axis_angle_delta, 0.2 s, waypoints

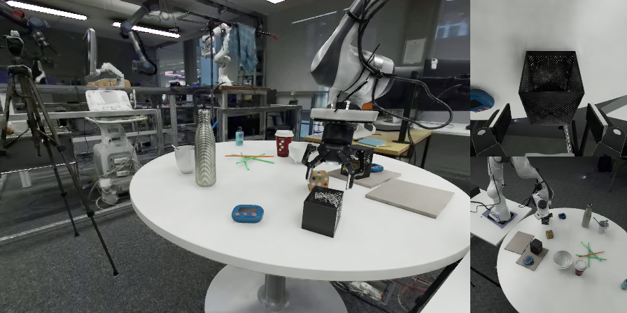R 397 153 80, -24 48 -85, -89 -45 0, 87. Camera 71 625 300, 82 -51 -26, -53 -85 1

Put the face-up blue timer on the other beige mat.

position: 3.7 5.3 4.2; rotation: -0.58 -0.28 0.77 8.2; gripper: 8.7
